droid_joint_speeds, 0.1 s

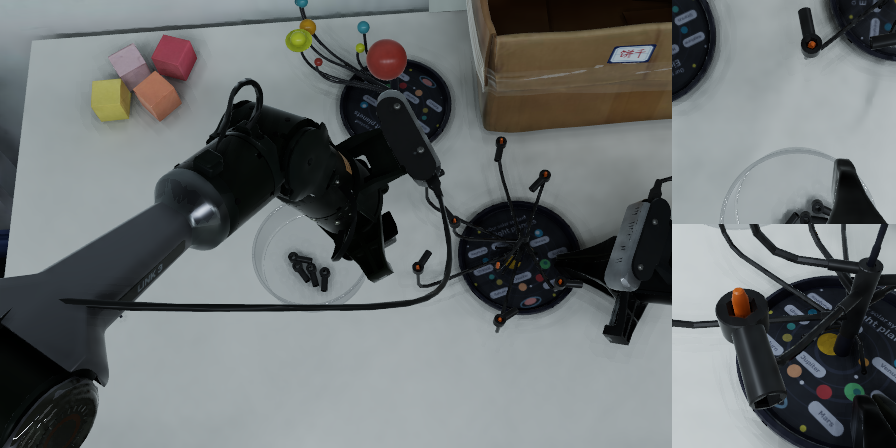R joints -6 130 -48 -83 -58 14, 355 -159 16, 31 79 -52, 93 -36 0, 0. L joints -31 114 -83 -12 47 41, 362 30 113, 14 -26 -95, -92 -40 -3, 29. Camera 20 -23 884, 40 11 -91, 2 -99 -11

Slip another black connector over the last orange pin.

[0.00, 0.01, 0.00, 0.01, 0.00, -0.01, 1.00, 0.48, 0.01, 0.43, -0.37, -0.01, 1.53, 0.72]
